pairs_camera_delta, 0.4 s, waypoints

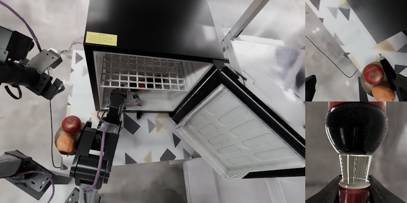R -150 -61 855, 8 -70 71, -7 71 70, 30. L -347 -68 584, 5 3 100, 84 54 -6, 90. Camera 871, 22 -43 -88

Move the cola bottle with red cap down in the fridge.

R: position x=-9 y=+16 z=+21 rotation rx=-5.8 ry=+0.2 rz=-0.7 grip=-30 | L: position x=+0 y=+0 z=+0
